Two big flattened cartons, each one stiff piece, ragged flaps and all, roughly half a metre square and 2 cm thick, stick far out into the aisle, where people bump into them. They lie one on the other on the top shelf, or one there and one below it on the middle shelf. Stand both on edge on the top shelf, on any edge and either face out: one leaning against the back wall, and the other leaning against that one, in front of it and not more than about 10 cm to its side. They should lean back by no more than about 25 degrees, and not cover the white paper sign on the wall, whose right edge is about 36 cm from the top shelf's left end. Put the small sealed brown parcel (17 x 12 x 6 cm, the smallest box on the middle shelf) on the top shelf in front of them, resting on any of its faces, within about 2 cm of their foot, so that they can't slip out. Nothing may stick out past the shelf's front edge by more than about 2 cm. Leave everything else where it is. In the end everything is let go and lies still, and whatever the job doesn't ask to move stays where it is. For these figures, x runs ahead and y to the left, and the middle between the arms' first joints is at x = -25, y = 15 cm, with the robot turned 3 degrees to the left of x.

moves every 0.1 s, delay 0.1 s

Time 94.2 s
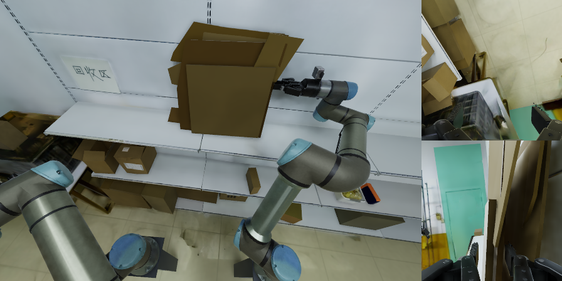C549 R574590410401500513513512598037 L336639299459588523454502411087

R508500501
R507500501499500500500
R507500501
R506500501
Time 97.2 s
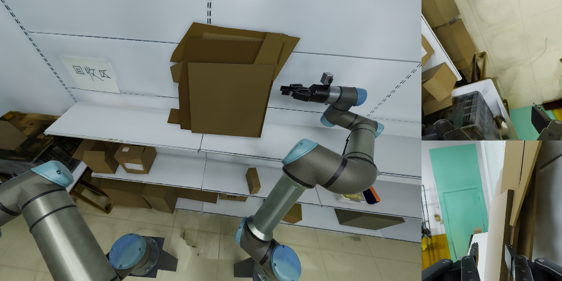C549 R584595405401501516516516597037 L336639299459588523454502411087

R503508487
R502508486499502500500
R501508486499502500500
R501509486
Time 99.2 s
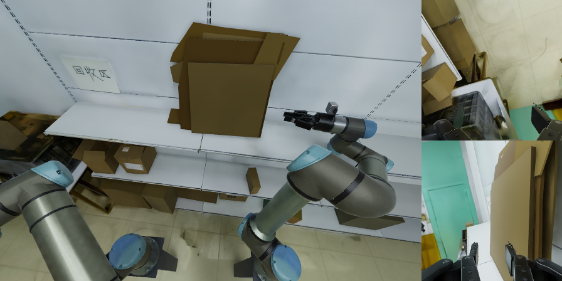C549 R587613383404504529529522593044 L336639299459588523454502411087

R500509487499503500536
R500510487499503499523
R500510487499503499510
R500510487
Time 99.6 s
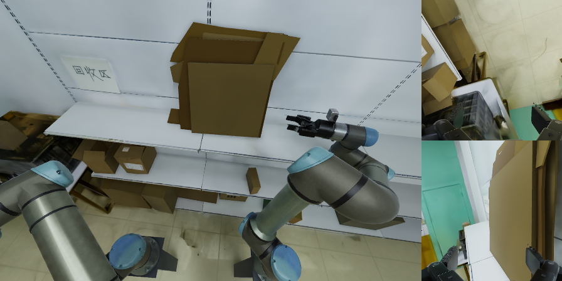C549 R587617378406504532533524592087 L336639299459588523454502411087

R500509487500502500500
R500510487499503500500
R500510488499504500500
R500511488499503499500
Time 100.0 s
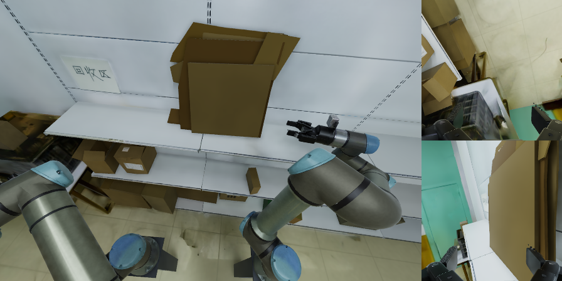C549 R587621374407504535535524590087 L336639299459588523454502411087

R500510488500503499500
R500511487499503499500
R500510487499503500500
R500511487499502500500
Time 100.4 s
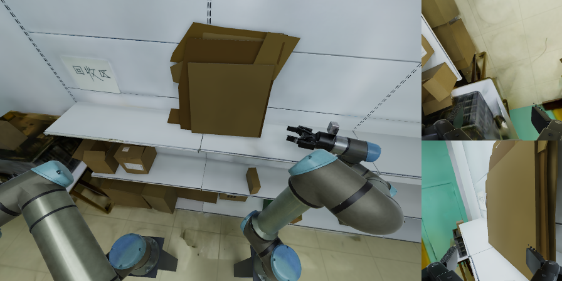C549 R587625369408505539539525588087 L336639299459588523454502411087

R500510488499502500500
R500511488499503500500
R499511489499503500500
R499512488500503500500
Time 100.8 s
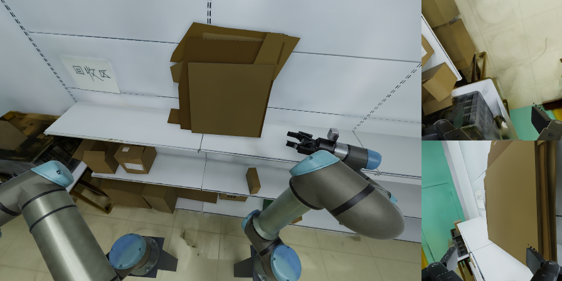C549 R588629365409506542542527587087 L336639299459588523454502411087

R499511489499503500500
R500511488499503500500
R500511489499503500500
R500512488500503500500
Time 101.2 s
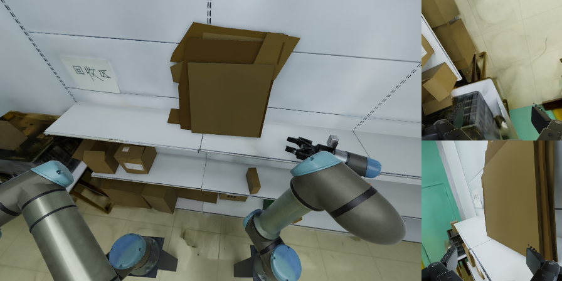C549 R587633361411506545545528585087 L336639299459588523454502411087

R500511489499503500500
R499511489499503501500
R499512489
R499512489500503501500
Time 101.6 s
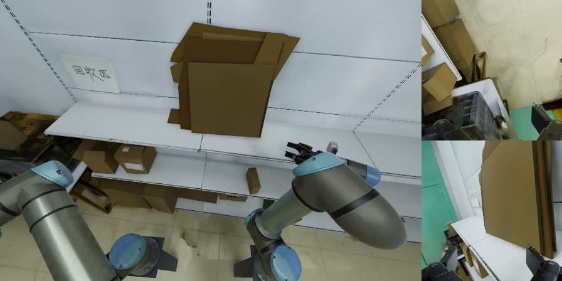C549 R588638357413505548548529583087 L336639299459588523454502411087

R500512489499503500500
R500512489499503500500
R500513489499503500500
R500512489499503501500
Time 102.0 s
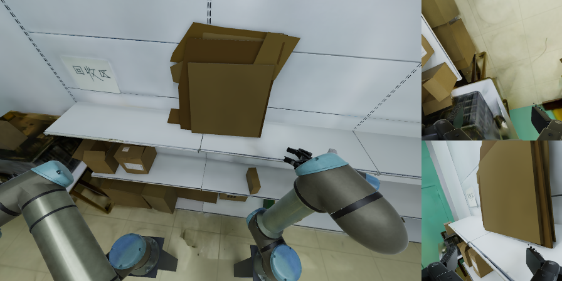C549 R588642353414505551550531581087 L336639299459588523454502411087

R500512490499503501500
R499512490499503500500
R499513491500503500500
R500513491499503501500
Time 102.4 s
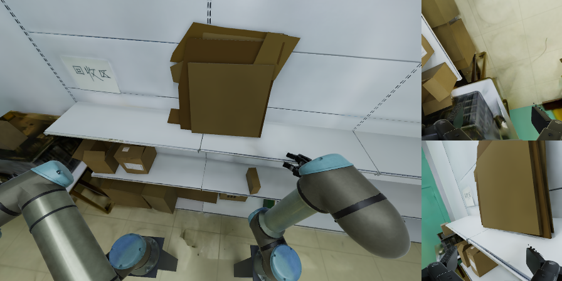C549 R588647350416505555553532578087 L336639299459588523454502411087

R500513491499503501500
R500514491499503501500
R500514491499504501500
R500514491499503501500
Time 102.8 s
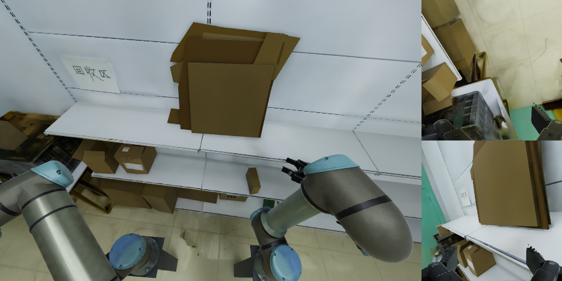C549 R588652346418505558556533576087 L336639299459588523454502411087

R500513491499503501500
R500514493500503501500
R500515495500504501500
R500516496499504501500
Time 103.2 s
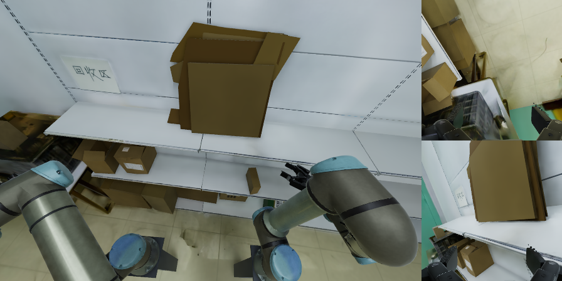C549 R588657344421504561558535573087 L336639299459588523454502411087

R500516496499504501500
R501516496499503501500
R501516496500503501500
R500516496500503501500
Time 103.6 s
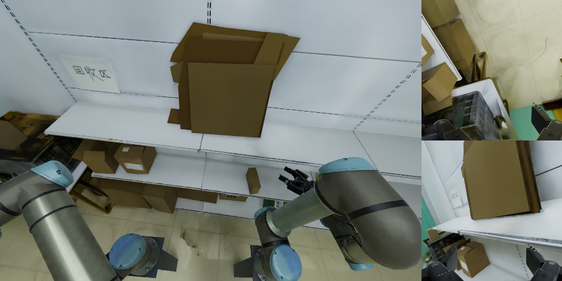C549 R588662342424504565561536570087 L336639299459588523454502411087

R500515497500504502500
R500515500500504501500
R501516502500504501500
R501516504500504501500
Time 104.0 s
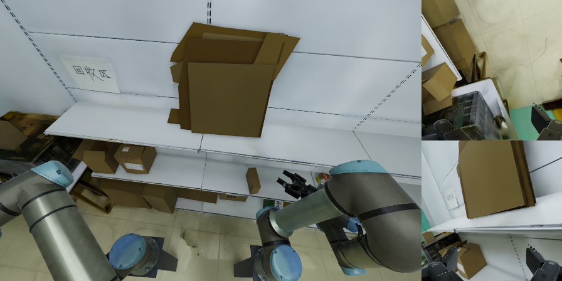C549 R588668341427502568564537567087 L336639299459588523454502411087

R501516504500504501500
R500516504500504501500
R500516504500504501500
R501516504500504501500
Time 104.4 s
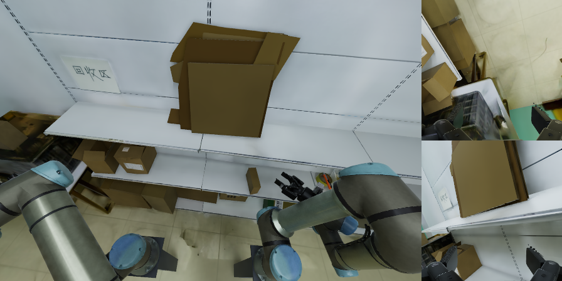C549 R588674343430502571567538564087 L336639299459588523454502411087

R501515504501504501500
R501514506501504501500
R500513509501505501500
R501512511501505500500
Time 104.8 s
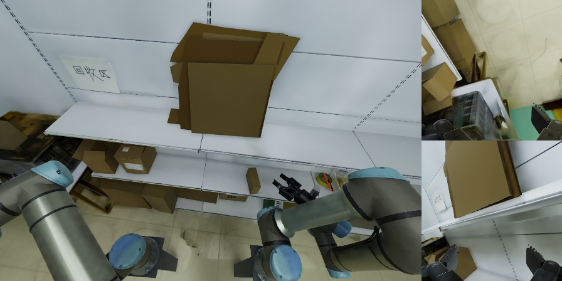C549 R589679345434500575569538561087 L336639299459588523454502411087

R500512511502505500500
R500512511502504500500
R499513511502504500500
R500513511501504500500
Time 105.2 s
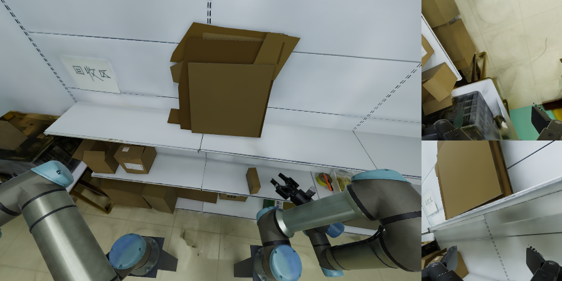C549 R589684348438498579573537558087 L336639299459588523454502411087

R500512510501504500500
R500511511501504500500
R499510512501504500500
R500510514501505500500
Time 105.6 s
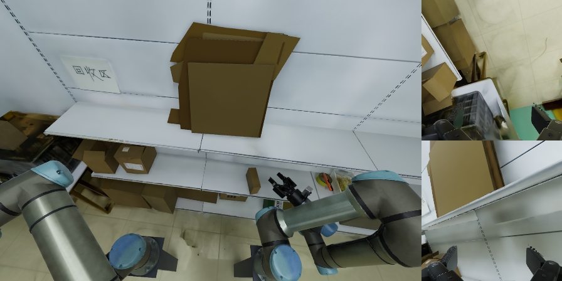C549 R589688352443497582576536554087 L336639299459588523454502411087

R500510514501505499500
R500511513501505499500
R499511513501505499500
R500511513501505499500
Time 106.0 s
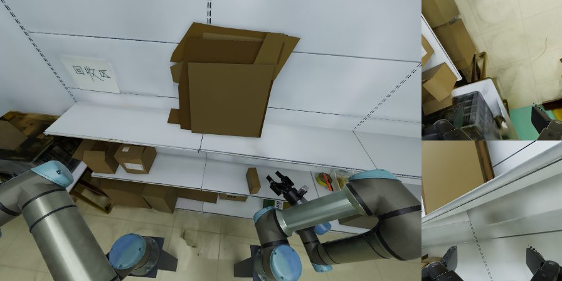C549 R590692357448497585579535550087 L336639299459588523454502411087

R500510513501505499500
R500509513500504499500
R500510513500505499500
R499510513500505498500
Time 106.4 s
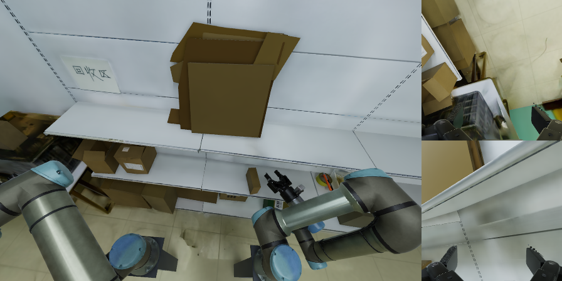C549 R590696362453497588583534545087 L336639299459588523454502411087

R500510513500505498500
R500509514500505498500
R500510514500505498500
R500510514500505497500
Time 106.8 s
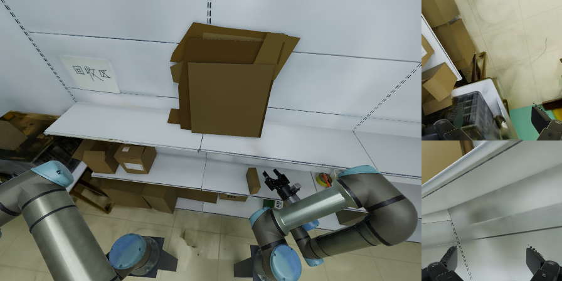C549 R590699367459498591586532540087 L336639299459588523454502411087

R499510513499505498500
R500510513499505498500
R500510513499505498500
R501510513499505497500
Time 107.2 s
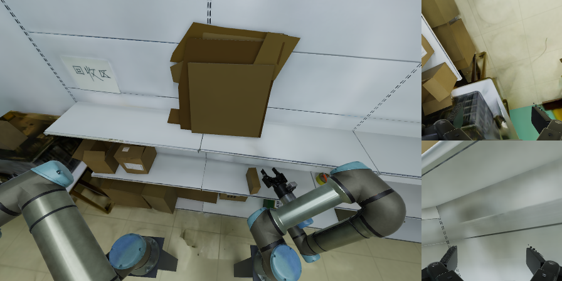C549 R591703371465500594589530534087 L336639299459588523454502411087

R500511513498505497500
R500511513498505497500
R500511513499504497500
R500510513499505497500
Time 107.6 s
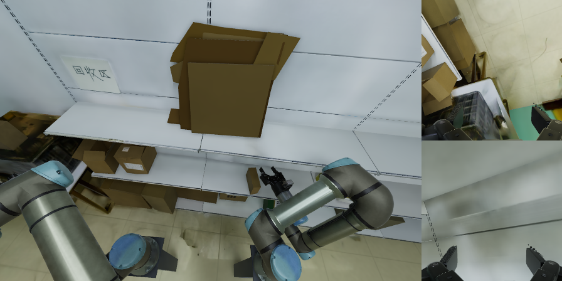C549 R591707376471503596592527527087 L336639299459588523454502411087

R500510512499504498500
R500511511497504498500
R501512510496504498500
R500514510495504497500
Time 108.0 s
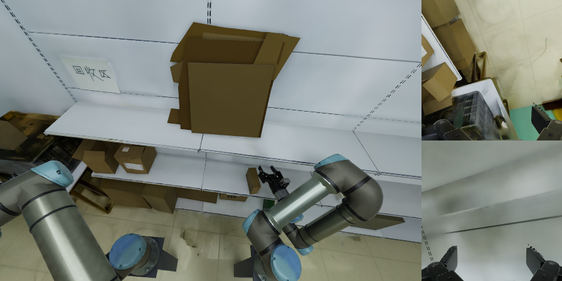C549 R592711380476506597594525522087 L336639299459588523454502411087

R500514510495504497500
R500514510495504498500
R500513510495504498500
R500510508496503498500
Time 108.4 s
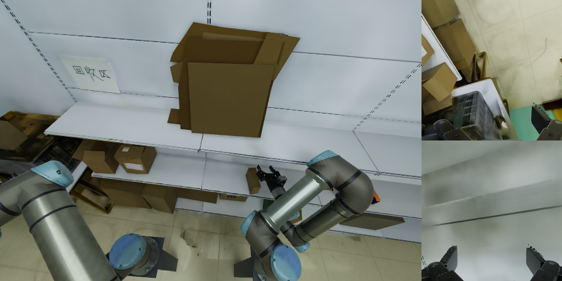C549 R592716384482513597596524515087 L336639299459588523454502411087

R500511507495502497500
R500512505494502497500
R500515506492502497500
R500515506492502497500
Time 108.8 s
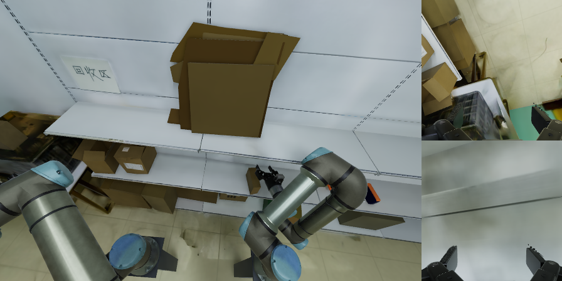C549 R592720386485519597597523511087 L336639299459588523454502411087

R501515506492501497500
R500509503495501498500
R500509502494501498500
R500511502493501498500
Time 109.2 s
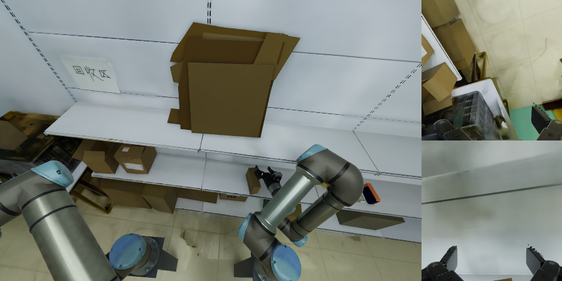C549 R593725388487529595598521507087 L336639299459588523454502411087

R500516503490500497500
R501516503491500497500
R500512502492500497500
R501512500492500497500
